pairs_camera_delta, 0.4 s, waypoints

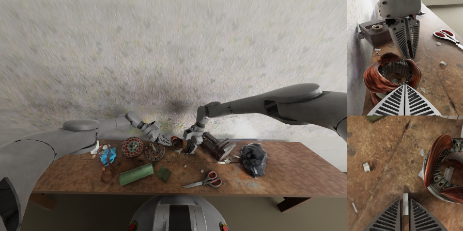R 113 269 721, -22 87 44, -43 -49 76, 14. L -29 214 727, 78 58 22, -16 53 -83, 0. Base. Camera 638, 0 -84 -54

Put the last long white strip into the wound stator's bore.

R: position x=+0 y=+4 z=+4 rotation rx=+0.2 ry=+0.0 rz=+0.1 grip=+1 | L: position x=+0 y=+0 z=+0 rotation rx=-0.1 ry=-0.1 rz=+0.0 | base forward=+0 left=+0 turn_left=+0.0
